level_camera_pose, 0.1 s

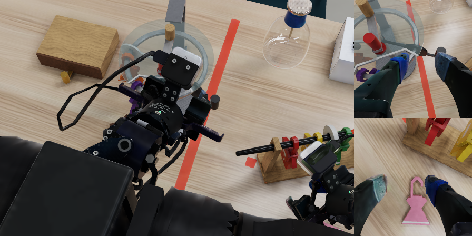R 213 731 226, -32 85 41, 80 2 60, 44. L 22 600 354, 39 55 74, 87 3 -48, 33. Camera 800, 0 89 45, 100 0 0
R553683306468585541580502560044 L505650338539555574587503452033

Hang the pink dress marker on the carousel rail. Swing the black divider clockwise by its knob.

R555684307471588539581501559044 L510651337540557572588500452034
